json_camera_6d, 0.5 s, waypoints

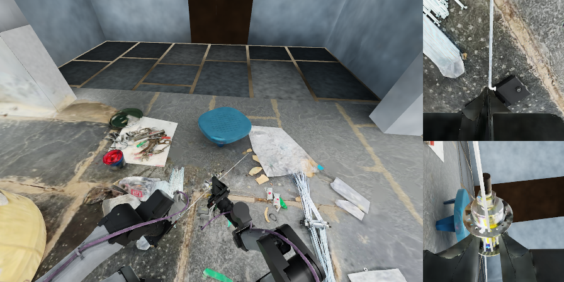R 7 176 749, -67 -60 43, 10 -65 -75, 22. L -180 342 616, 20 49 85, 74 50 -46, 0. Camera 876, 0 -70 -71
{"right": {"position": [0.007, 0.176, 0.749], "rotation": [-0.731, 0.465, -0.499, 0.101, -0.650, -0.753], "gripper": 0.022}, "left": {"position": [-0.180, 0.342, 0.616], "rotation": [0.645, -0.719, 0.259, 0.738, 0.496, -0.458], "gripper": 0.000}}

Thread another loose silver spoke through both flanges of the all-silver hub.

{"right": {"position": [0.007, 0.176, 0.749], "rotation": [-0.731, 0.468, -0.496, 0.100, -0.647, -0.756], "gripper": 0.000}, "left": {"position": [-0.174, 0.340, 0.615], "rotation": [0.637, -0.727, 0.257, 0.738, 0.477, -0.477], "gripper": 0.002}}
